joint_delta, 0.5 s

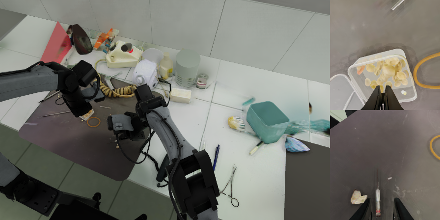R joints 46 151 130 -57 -49 -79, 286 137 38, -44 63 -64, 78 62 7, 23. L joints -8 105 69 -54 -11 22, 321 328 36, 1 19 -98, -49 -86 -17, 6. Camera 101 -119 720, 45 18 -88, 38 -93 0

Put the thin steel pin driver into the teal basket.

R502521474514502511499 L500500500500500500496
